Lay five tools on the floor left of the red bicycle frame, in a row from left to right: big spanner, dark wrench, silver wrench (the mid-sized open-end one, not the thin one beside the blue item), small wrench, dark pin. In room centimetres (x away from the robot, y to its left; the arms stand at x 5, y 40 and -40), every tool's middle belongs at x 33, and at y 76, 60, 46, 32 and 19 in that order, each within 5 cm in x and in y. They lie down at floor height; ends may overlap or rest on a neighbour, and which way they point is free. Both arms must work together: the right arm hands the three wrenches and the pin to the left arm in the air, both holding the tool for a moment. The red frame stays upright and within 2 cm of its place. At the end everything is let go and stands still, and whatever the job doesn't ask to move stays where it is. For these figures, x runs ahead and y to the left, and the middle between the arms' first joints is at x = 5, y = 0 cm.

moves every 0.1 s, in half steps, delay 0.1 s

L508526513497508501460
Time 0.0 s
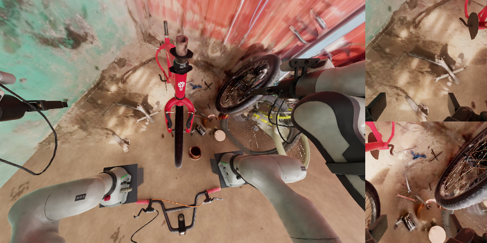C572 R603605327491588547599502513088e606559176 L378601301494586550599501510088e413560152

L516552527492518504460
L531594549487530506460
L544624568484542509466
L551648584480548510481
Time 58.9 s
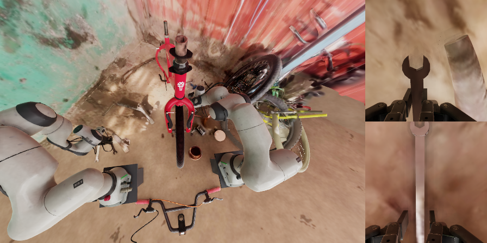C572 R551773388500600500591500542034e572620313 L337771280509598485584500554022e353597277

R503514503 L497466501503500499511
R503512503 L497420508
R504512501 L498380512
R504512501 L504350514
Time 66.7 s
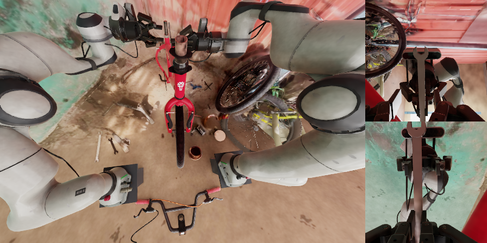C572 R493586380401499488499600500012e600544283 L483587396600499494499400500050e391570283

R501504504
R501504504
R499502504
R499500504
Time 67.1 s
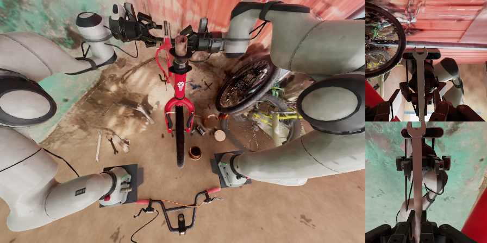C572 R493586380401500489500600500012e599544283 L483587396600499494499400501050e391570283

R497500503
R497500503
R499500504
R499500504
R499500504
R499500504 L514500507
R499500504 L532498518
R499500504 L548498519
R499498504 L560498521
R499496504 L555500519
R499496502 L542504519
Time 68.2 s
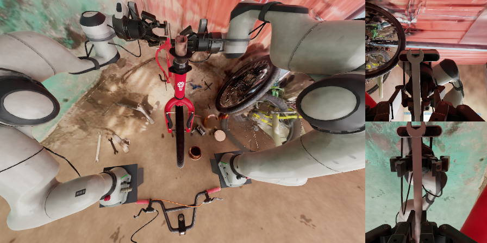C572 R493586380401500489500600500012e599544283 L489585396600500495500400501050e393570283

L523508519
L510508519
L503508516
L499508515
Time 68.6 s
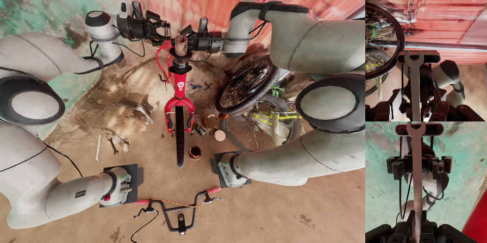C572 R493586381401499489499600500012e599544283 L492585397600499495499400501050e395572284

L501508509504500501460
L502508505504500501460
L501508503504500501460
L502508501504500501467
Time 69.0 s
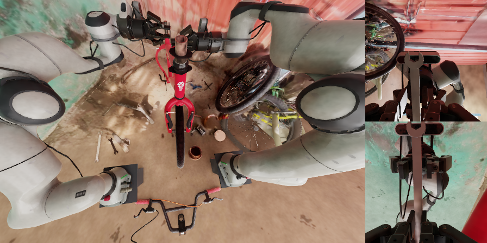C572 R493586381401499489499600500012e599544283 L492585397600499495499400501026e395572285

L503508499504500501481
R501504498 L503506499504502501489
R501504498 L503506499504502501489
R501504498 L501506498504502501489
R501504498 L501506498
R501504498 L501506498
R501504498 L503506499
R501504498 L501506498
R501504498 L501504498
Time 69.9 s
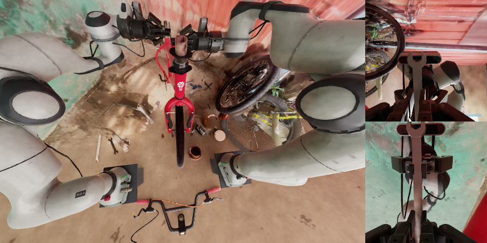C572 R493585381401499489499600499012e599544283 L492586397600499495500400501012e395572285

R501504498 L503504499
L503504499
L503502497
hold
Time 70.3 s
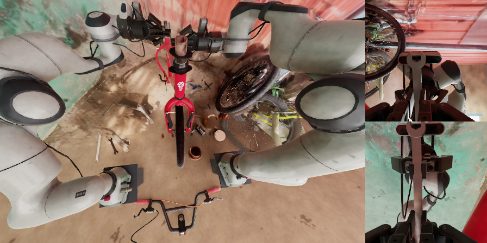C572 R493586381401499489499600499012e599544283 L492586397600500495500400500012e395572285

hold
hold
R501500498503500499538
R501500498503500499538
R501498498503500499538
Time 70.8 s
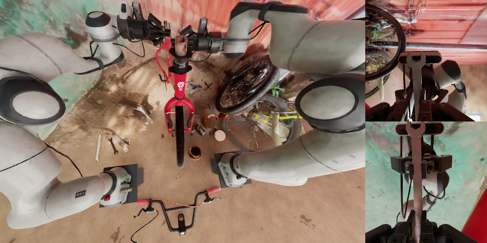C572 R493586381401499488499600499016e599545283 L492587397600500494500400500012e395572285

R500498500503500499529 L499496504
R502498501503500499517 L493496508
R504498501502500501505 L490496509
L493496508
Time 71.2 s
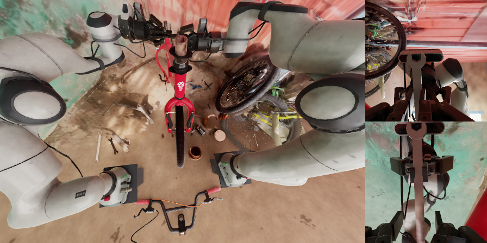C572 R493586380401500488500600500050e599544283 L493587396600501493501400499012e396572285

L496496505
L499496502
L500496500
L500496500
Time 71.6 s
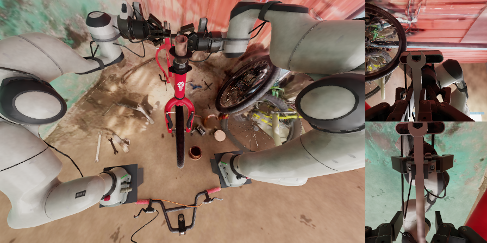C572 R493586381401500488500600500050e600544283 L492587397600501494501400499012e396572285

L500496500
L500496500
R521500501 L473496497
R543500505 L445496493
R579512505501498496486 L405514475499500504490
R607526504505494491486 L373534457496498511490
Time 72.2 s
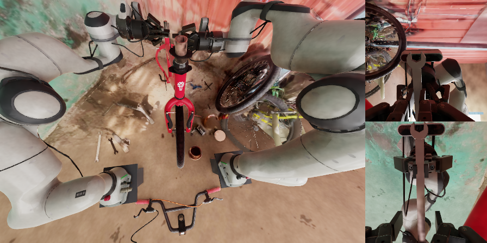C572 R496586381401500488499600501050e601545283 L489587397600500494500400500012e394572284

R620558498515486482486 L361572430496498524490
R618582491524480474500 L362600405496498535490
R610598490530474470500 L370620386499500544490
R598606492530472468500 L374630375498500548490
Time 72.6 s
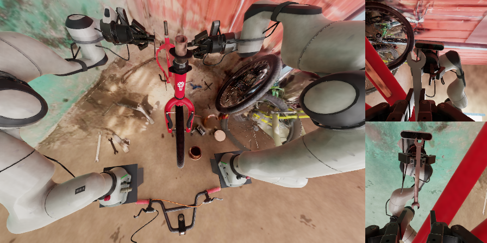C572 R514595381402512482510599509036e605545284 L469594393600507494507400503012e386567279

R595610495530470468500 L376632371498500548490
R594612497530470468500 L376632371498500548490
R596612498532468469500 L376634369500500549490
R596612498532468469500 L378634370500502549490
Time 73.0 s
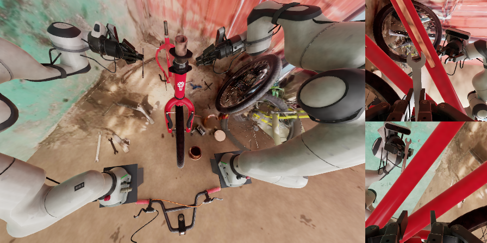C572 R530612378410534472526592528036e608547287 L451612379596527494527404505012e382556269

R594612497530468468500 L382636371500502549490
R592614497530468468500 L386638373500500549490
R587618495530468468500 L391642377499498551490
R582624495533470467500 L395646376499500551490
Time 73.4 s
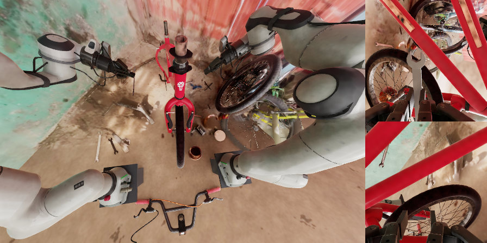C572 R547630377423554466535581548036e609550290 L434631365588546491547412508012e382549262

R572632496533470465500 L400648376500500553490
R565640489533470465500 L402648374500502553490
R557648482533470465500 L407650374500502553490
R553652476533470465500 L409650373500504553490
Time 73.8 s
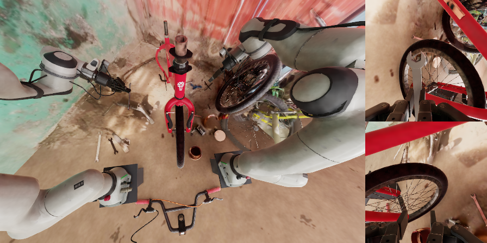C572 R560649376440572466539564566036e608551291 L421653351576565490565425511012e384545256

R544656471532472464500 L414650372500504553490
R537658466532472464500 L418650371500506555490
R523660464531472466500 L424650373500506555490
R513660462530472468500 L426648372498506554490
